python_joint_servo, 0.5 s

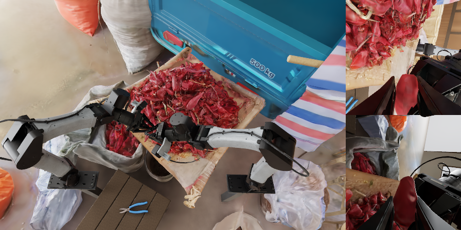R joints 67 95 56 12 -12 -96, 157 58 644, 15 88 -44, 8 44 90, 30. L joints -43 86 53 -12 48 -54, 189 57 643, -15 -86 -48, -7 -48 88, 31. Camera -193 -25 1428, 50 -1 -87, 2 -100 3
right.servo_j([1.166, 1.658, 0.973, 0.211, -0.216, -1.668])
right.gripper.move(0.030)
left.servo_j([-0.745, 1.498, 0.922, -0.213, 0.832, -0.939])
left.gripper.move(0.031)

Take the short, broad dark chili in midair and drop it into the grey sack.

right.servo_j([1.166, 1.654, 0.973, 0.210, -0.198, -1.668])
right.gripper.move(0.028)
left.servo_j([-0.744, 1.495, 0.915, -0.210, 0.828, -0.935])
left.gripper.move(0.022)
